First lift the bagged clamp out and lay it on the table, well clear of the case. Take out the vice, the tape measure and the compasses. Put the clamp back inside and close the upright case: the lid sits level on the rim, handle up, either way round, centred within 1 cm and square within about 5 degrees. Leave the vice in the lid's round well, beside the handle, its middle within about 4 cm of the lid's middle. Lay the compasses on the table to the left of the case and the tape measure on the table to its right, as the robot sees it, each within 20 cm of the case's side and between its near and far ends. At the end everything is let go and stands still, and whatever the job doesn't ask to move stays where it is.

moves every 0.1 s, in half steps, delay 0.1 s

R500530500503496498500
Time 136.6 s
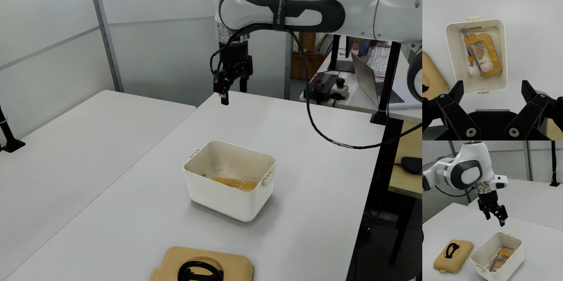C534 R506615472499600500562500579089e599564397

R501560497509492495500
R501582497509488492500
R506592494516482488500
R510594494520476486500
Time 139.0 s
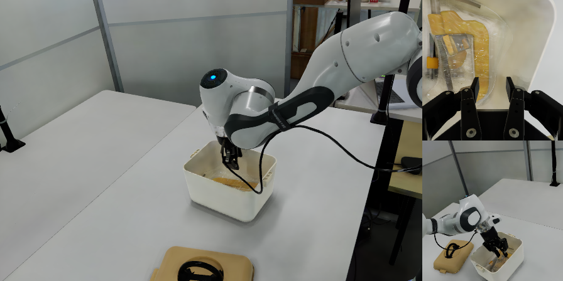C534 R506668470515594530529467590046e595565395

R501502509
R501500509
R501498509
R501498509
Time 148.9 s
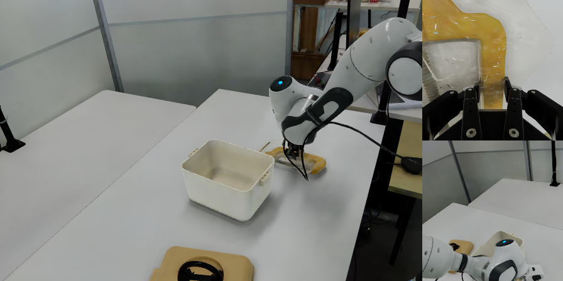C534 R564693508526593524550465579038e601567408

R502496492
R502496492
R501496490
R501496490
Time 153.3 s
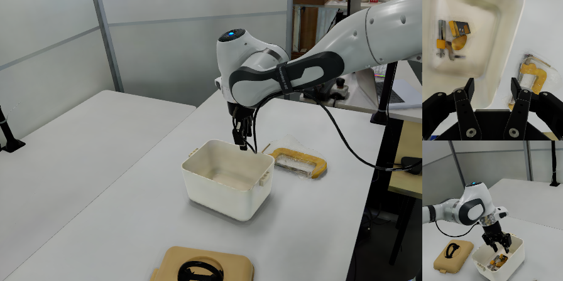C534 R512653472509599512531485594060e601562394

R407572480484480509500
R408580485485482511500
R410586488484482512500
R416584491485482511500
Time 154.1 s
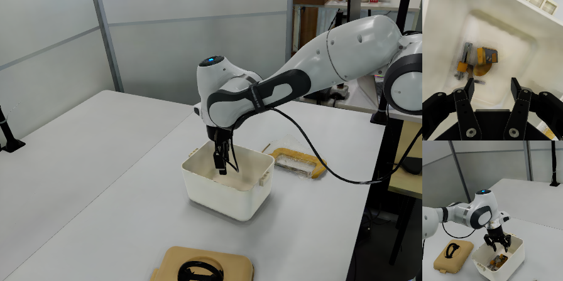C534 R495670466505600502517497599060e589569401

R462548502493494509500
R464544502495494507500
R464540502495494507500
R467536503496496509500
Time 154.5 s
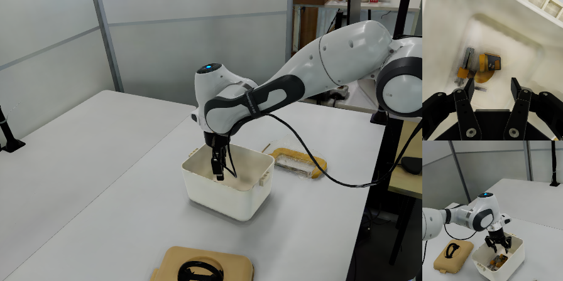C534 R493675465504600501515499599060e587571403

R467534503496496509500
R469534502495496507500
R472532503495496507500
R474528504495496507500
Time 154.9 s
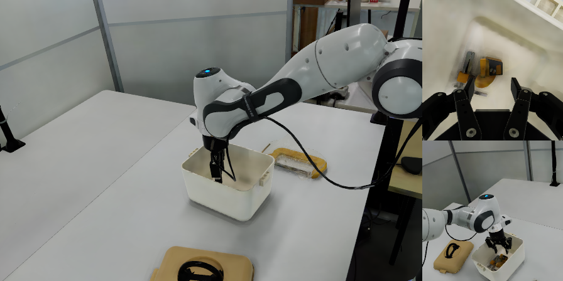C534 R492678465503600500514499599060e585572404

R475522505495498507500
R477518504495498507500
R477516504498498508500
R478516506497498506500
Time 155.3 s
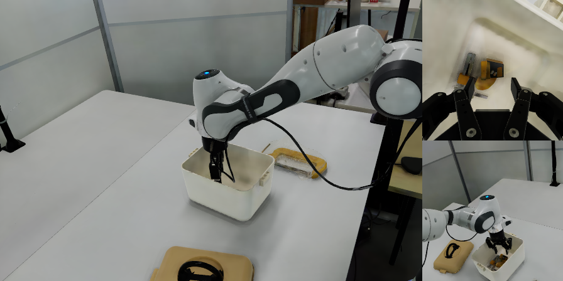C534 R491679465503600499513500599060e585573404

R482516506499498505500
R489512504
R494508506
hold
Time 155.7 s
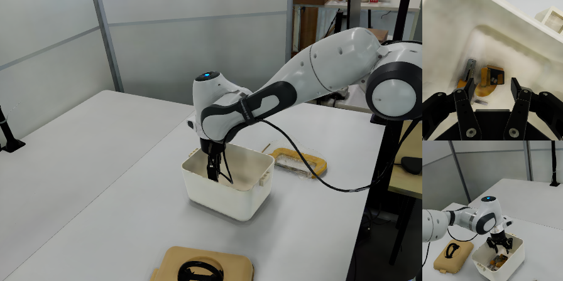C534 R488681465500600499512501599060e584574405

hold
R503496501
R503496498
R503498498
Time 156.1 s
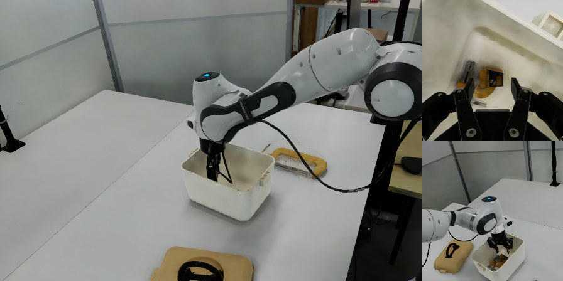C534 R488682466500600499512501599060e583574405

R503498498
R503498498
R503498498
R503498498
R503498498
R505510497
R504522495
R504534495
R502542496
R502544499
R500538500
R500532500
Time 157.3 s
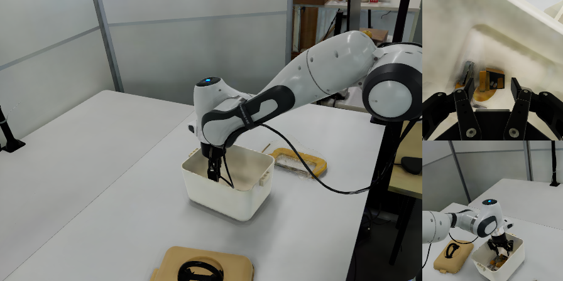C534 R489686465500600498512502599060e583575406

R500530500
R499528498
R499528498
R500526500
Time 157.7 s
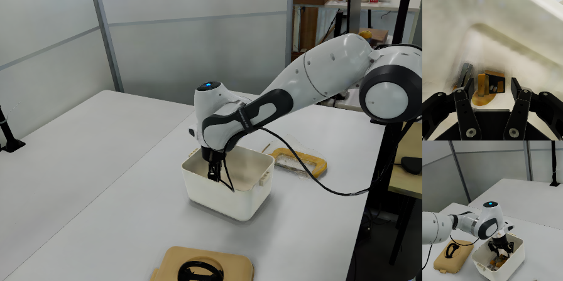C534 R489689465500600498512502599060e582576407

R500520500
R500516500
R500512500
R501512497
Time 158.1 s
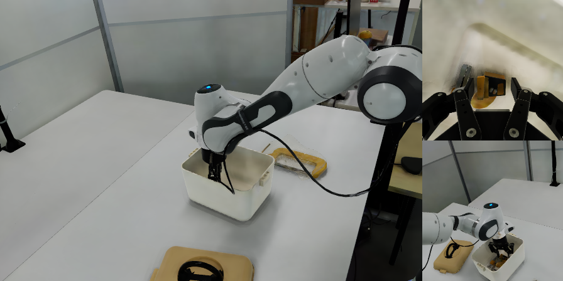C534 R488690466500600498512502599060e581576407

R501510497
R502508499
hold
hold
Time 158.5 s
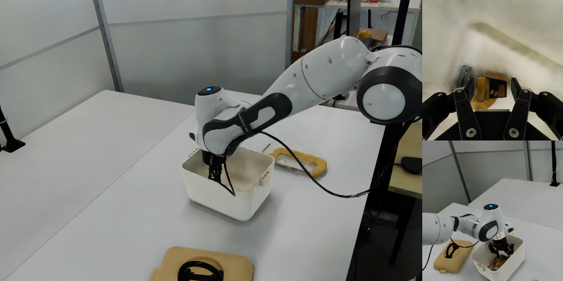C534 R489692465500600498512502599060e581576407

hold
hold
R500498500500500500460
R500498500500500500460
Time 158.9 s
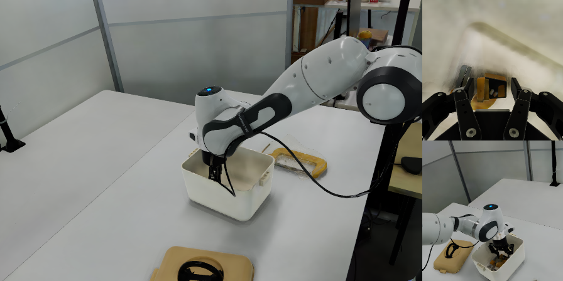C534 R489692465500600498512502599060e581576407

R500498500500500500460
R500498500500500500460
R500498500500500500460
R500498500500500500460
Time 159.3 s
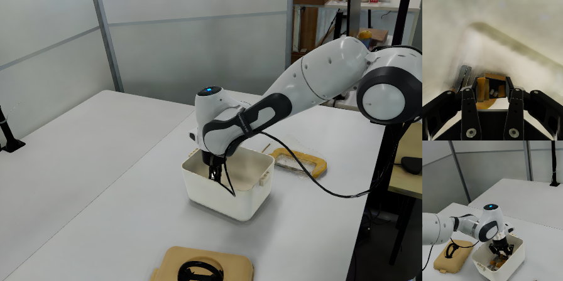C534 R489692465500600498512502599043e581576407

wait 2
R504454500
R506412499
R517372497
R528346493
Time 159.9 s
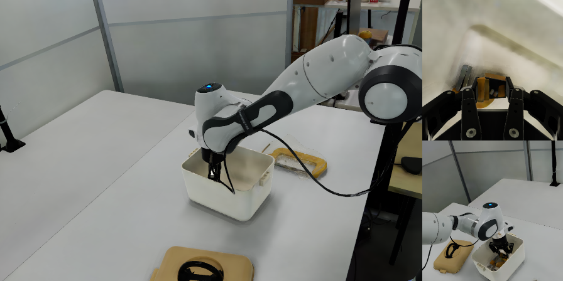C534 R488687466499600499512501599043e582575406

R536346486498508497490
R539358484496518498490
R533380469496532498490
R523400456495544499490
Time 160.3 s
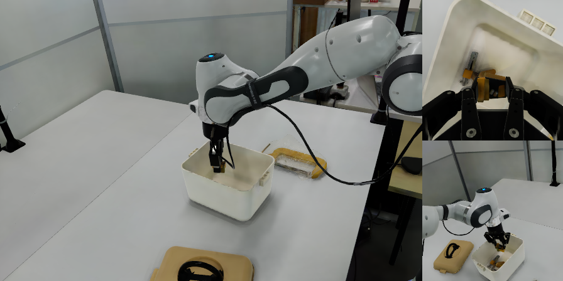C534 R491666465499600500516500599043e589569401

R510422434495552499490
R498436418495556499490
R490454404495556499490
R486466397495558499490
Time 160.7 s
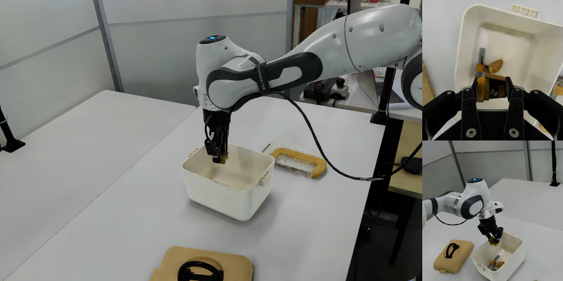C534 R492654458499600501539500592043e594565396

R487478394495558499490
R488486393495558499490
R490492392495558499490
R490496392496558498490
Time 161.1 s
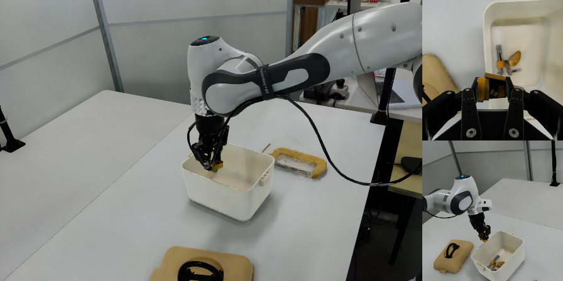C534 R487650444498600500563501578043e595564392

R491502394496558498490
R492506396496558498490
R494514399497558499490
R493518402497558499490
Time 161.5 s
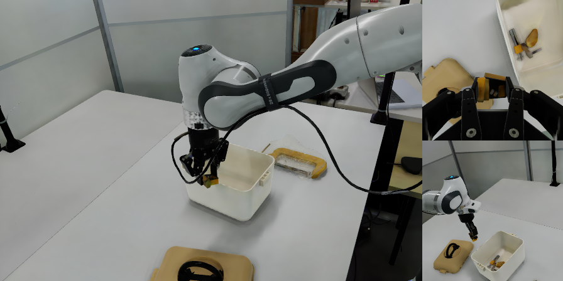C534 R484651429499600500582501557043e596563388

R494524404500558500490
R495530405500558500490
R497536409500558500490
R500540412500558500490
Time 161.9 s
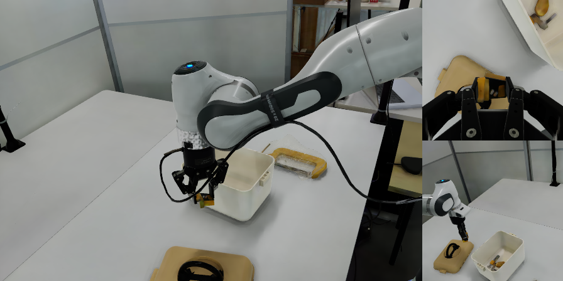C534 R481655414499600499595501532043e595563386

R501546418500558500490
R502550420502556499490
R500556426502556499490
R499558436503552501490
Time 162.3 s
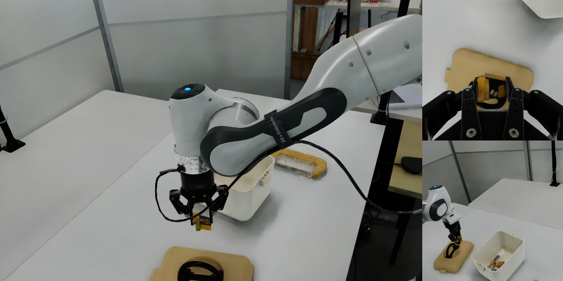C534 R480662402499600499600501504043e595563384

R499548454503540501490
R498548469502528499490
R500544479502518499490
R498542485502514499490
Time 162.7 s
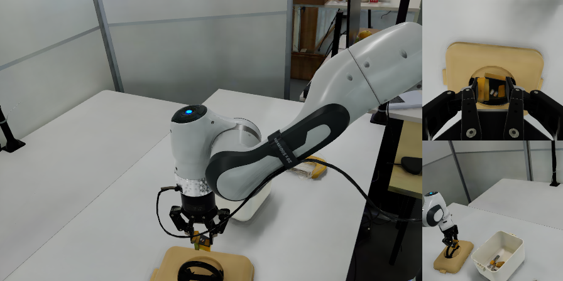C534 R480669394498600499599502485043e594563382

R497538488502510499490
R497532488502508499490
R497526488502506499490
R498524489502506499490
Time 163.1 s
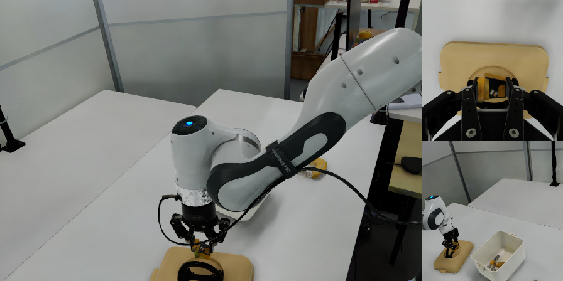C534 R480674392498600499598502481043e592564382

R498522489
R498522489
R498520489
R498514492
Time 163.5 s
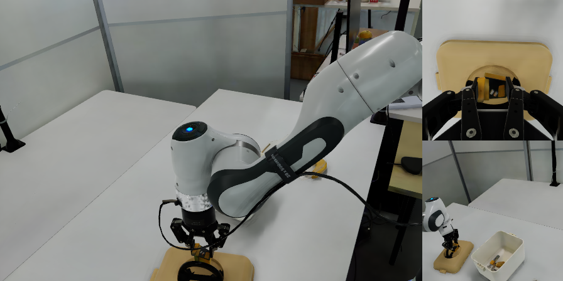C534 R479677391498600499598502480043e591564382

R499510494
R500506496
R501506497
R501506497
R501506497
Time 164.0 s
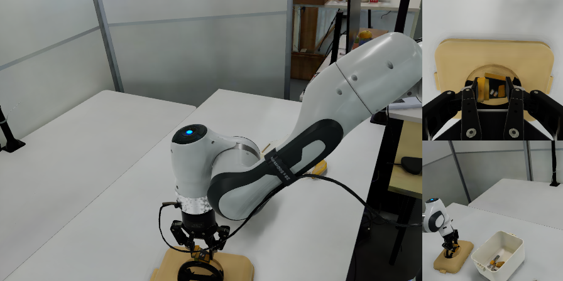C534 R479678391498600499598501480043e590565382

R499504498
R499504498
hold
hold
